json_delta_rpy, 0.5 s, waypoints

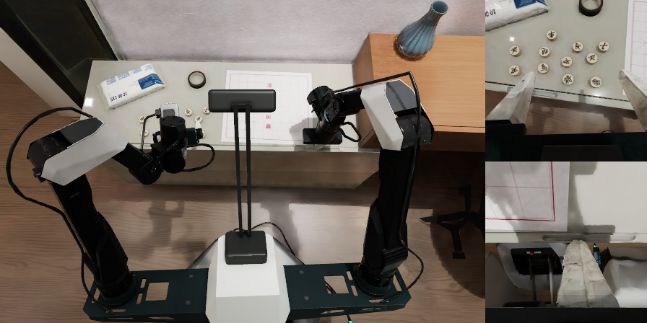R 331 -246 302, -4 0 -100, -5 -100 0, 0. L 363 178 415, 78 8 -62, 10 -100 -1, 101. Camera -27 -2 1230, 32 0 -95, -4 -100 -1

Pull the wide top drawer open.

{"right": {"position": {"x": -0.6, "y": -1.0, "z": -11.2}, "rotation": {"roll": -0.1, "pitch": 0.4, "yaw": -0.3}}, "left": {"position": {"x": -0.9, "y": -0.5, "z": -0.7}, "rotation": {"roll": -0.5, "pitch": 0.1, "yaw": -0.8}}}
